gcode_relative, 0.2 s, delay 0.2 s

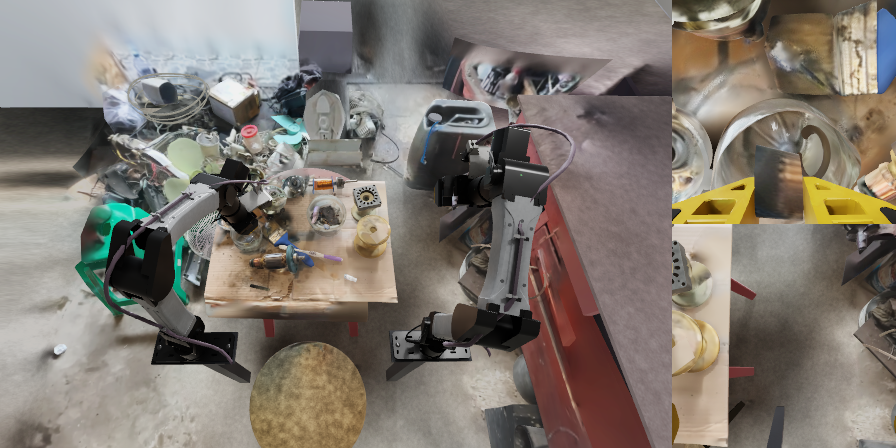R 273 -350 322, 48 1 -88, 1 -100 -1, 94. L 327 194 95, 17 -13 -98, -73 -68 -4, 17. Camera -184 -35 988, 50 -3 -87, -1 -100 2

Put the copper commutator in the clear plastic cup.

T2 G91 G1 X-0.6 Y0.0 Z-4.0 A0.0 B0.0 C0.0 S0.0
